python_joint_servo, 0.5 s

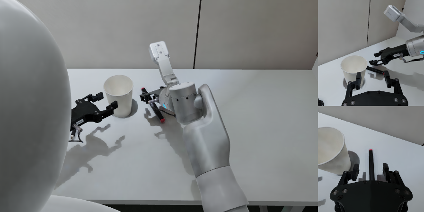R joints 32 18 -22 -86 22 56 8, 619 -125 85, 72 33 -61, 44 -90 3, 50. L joints -10 18 26 -107 -30 27 -7, 514 -4 151, 75 -65 -15, -63 -76 15, 52. Camera -111 -173 826, 67 3 -74, 5 -100 0
right.servo_j([0.551, 0.319, -0.390, -1.507, 0.382, 0.981, 0.142])
right.gripper.move(0.050)
left.servo_j([-0.174, 0.320, 0.458, -1.862, -0.519, 0.464, -0.127])
left.gripper.move(0.052)

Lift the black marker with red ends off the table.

right.servo_j([0.927, 0.222, -0.588, -1.034, 0.372, 1.148, 0.287])
right.gripper.move(0.040)
left.servo_j([-0.177, 0.274, 0.447, -1.886, -0.648, 0.641, -0.149])
left.gripper.move(0.043)
